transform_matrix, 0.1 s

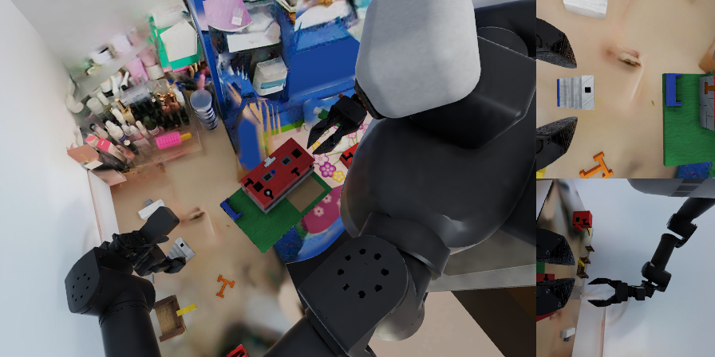R 200 -70 217, 25 97 0, 97 -25 0, 15. L 389 314 94, -10 -31 -95, -96 29 0, 63. Camera 111 304 1000, 17 -30 -94, -86 -51 0
right matrix: -0.002 0.968 0.253 0.200 -0.004 -0.253 0.968 -0.070 1.000 0.001 0.004 0.217; gripper: 0.015
left matrix: -0.270 -0.958 -0.095 0.389 -0.908 0.287 -0.307 0.314 0.321 0.004 -0.947 0.094; gripper: 0.063

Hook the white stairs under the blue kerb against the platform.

right matrix: -0.002 0.967 0.253 0.200 -0.002 -0.253 0.967 -0.070 1.000 0.002 0.003 0.217
left matrix: -0.276 -0.958 -0.073 0.393 -0.927 0.285 -0.244 0.329 0.255 0.000 -0.967 0.077; gripper: 0.064
